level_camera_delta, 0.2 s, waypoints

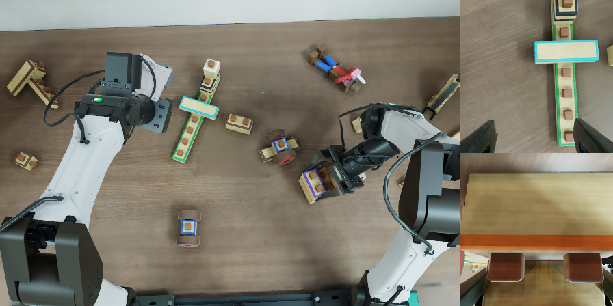R 197 847 242, -68 69 -27, 37 0 -93, 63. L -155 748 383, 19 86 47, 93 -1 -36, 53. Camera 896, 0 94 35, 100 0 0

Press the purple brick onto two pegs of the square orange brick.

R500500500500500500459 L527507537500497501499
